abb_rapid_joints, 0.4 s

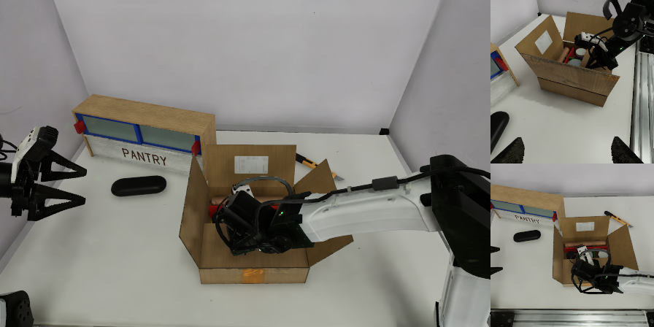R joints 68 107 69 -21 26 40, 235 -14 83, 58 26 -77, -36 93 4, 0. L joints 12 57 59 -75 64 70, 190 284 275, 32 -85 -42, -94 -35 1, 74. Camera -183 -18 678, 74 0 -67, 2 -100 2
T_ROB_R: MoveAbsJ [67.7,107.2,69.0,-20.8,26.5,40.3], vmax, fine, tool0;
T_ROB_R: g_MoveTo 0.0;
T_ROB_L: MoveAbsJ [12.1,57.0,58.7,-74.7,64.2,70.4], vmax, fine, tool0;
T_ROB_L: g_MoveTo 74.2;

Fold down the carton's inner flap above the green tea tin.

T_ROB_R: MoveAbsJ [67.6,105.2,72.5,-27.9,27.1,38.1], vmax, fine, tool0;
T_ROB_L: MoveAbsJ [12.1,57.0,58.7,-74.8,64.2,70.4], vmax, fine, tool0;
T_ROB_L: g_MoveTo 75.1;
